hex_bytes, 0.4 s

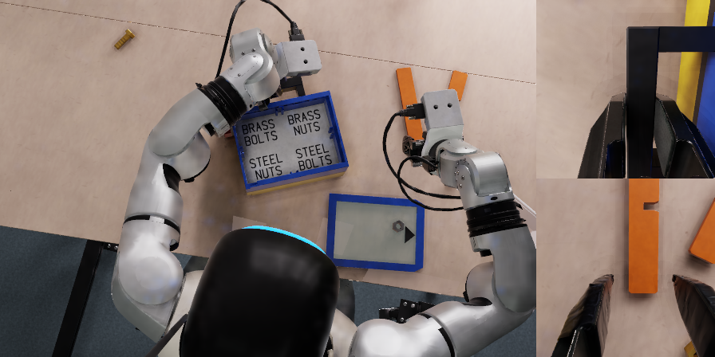R 247 884 227, -7 89 45, 99 1 13, 44. L 10 889 316, 21 98 3, 22 -2 -98, 16. Camera 920, 0 98 18, 100 0 0

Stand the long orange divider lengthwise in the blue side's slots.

7D580588F80080080075C800800800800800800FFF
